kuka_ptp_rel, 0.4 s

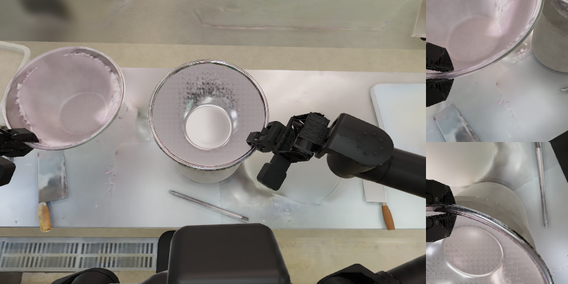R joints 71 -113 -75 -137 1 9 61, 383 -114 324, 24 30 -92, 44 81 38, 3. L joints 59 70 82 -112 4 -24 -86, 353 470 398, 37 -16 -92, -81 44 -40, 4. Camera 130 21 1055, 33 -2 -94, 1 -100 3

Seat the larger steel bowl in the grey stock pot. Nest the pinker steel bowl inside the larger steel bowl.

R: PTP_REL {A1 3.10, A2 -0.61, A3 2.95, A4 -0.24, A5 4.57, A6 1.52, A7 -3.16}
R: GRIP(0.0)
L: GRIP(0.0)
